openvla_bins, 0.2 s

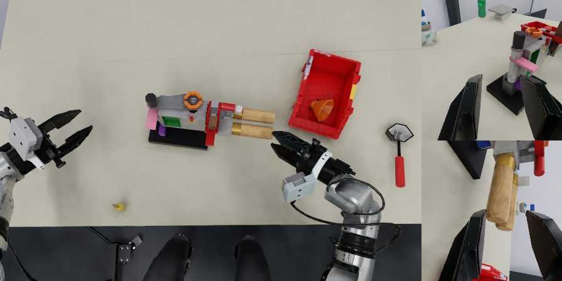R 130 1 731, -77 -48 41, -8 -57 -82, 37. L -234 -34 672, 77 -57 28, 63 75 -20, 34. Camera 823, 0 -26 -97

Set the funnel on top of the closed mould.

140 130 120 135 155 121 114 128 128 128 128 128 128 109
